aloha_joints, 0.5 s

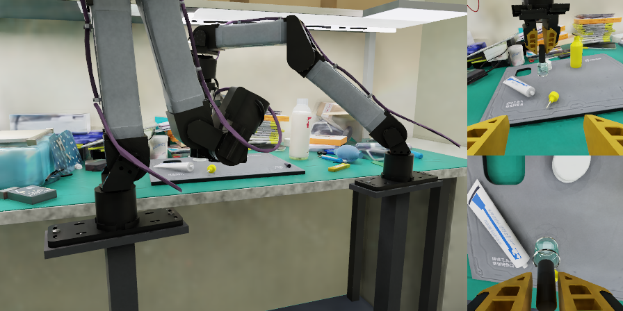R joints 45 140 139 -83 0 49, 349 36 110, 7 8 -99, -7 -99 -8, 16. L joints -95 87 11 46 -79 -23, 143 80 112, 96 -25 -9, -26 -96 -10, 57. Camera -582 382 238, 89 -42 -19, -43 -90 -1
[-1.651, 1.521, 0.198, 0.808, -1.372, -0.408, 0.62, 0.782, 2.439, 2.418, -1.446, -0.008, 0.847, 0.17]

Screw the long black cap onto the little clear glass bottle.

[-1.456, 1.887, 0.501, 1.108, -1.296, -0.232, 0.61, 0.778, 2.245, 2.293, -1.463, -0.004, 0.577, 0.02]
